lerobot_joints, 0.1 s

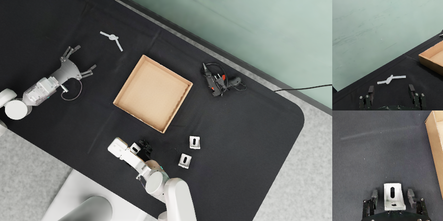R joints 42 40 -59 -95 7 42 56, 395 -68 21, 6 49 -87, 99 -14 -1, 60. L joints -11 36 26 -81 -14 -7 1, 577 232 82, 94 -30 -13, -33 -88 -35, 70. Camera 512 -116 889, 6 4 -100, 51 -86 0
{"right_j1.pos": 42.3, "right_j2.pos": 39.5, "right_j3.pos": -58.6, "right_j4.pos": -95.2, "right_j5.pos": 7.1, "right_j6.pos": 42.3, "right_j7.pos": 55.6, "right_grip.pos": 87, "left_j1.pos": -10.5, "left_j2.pos": 35.7, "left_j3.pos": 26.2, "left_j4.pos": -81.0, "left_j5.pos": -13.7, "left_j6.pos": -6.9, "left_j7.pos": 1.0, "left_grip.pos": 100}

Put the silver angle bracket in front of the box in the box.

{"right_j1.pos": 42.3, "right_j2.pos": 39.5, "right_j3.pos": -58.6, "right_j4.pos": -95.2, "right_j5.pos": 7.1, "right_j6.pos": 42.3, "right_j7.pos": 55.6, "right_grip.pos": 29, "left_j1.pos": -10.5, "left_j2.pos": 35.7, "left_j3.pos": 26.2, "left_j4.pos": -81.0, "left_j5.pos": -13.7, "left_j6.pos": -6.9, "left_j7.pos": 1.0, "left_grip.pos": 100}
